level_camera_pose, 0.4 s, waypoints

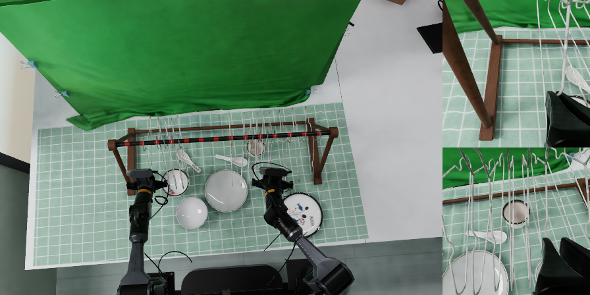R 184 1327 240, 4 69 72, 100 1 -6, 14. L -272 1360 240, -3 71 70, 100 -1 5, 2. Camera 1524, 0 97 24, 100 0 0
R546832310504569572600501494014 L432840310497571570600499505002

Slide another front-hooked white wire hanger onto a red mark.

R546839318504569572600501494015 L432842310497571570600498505000
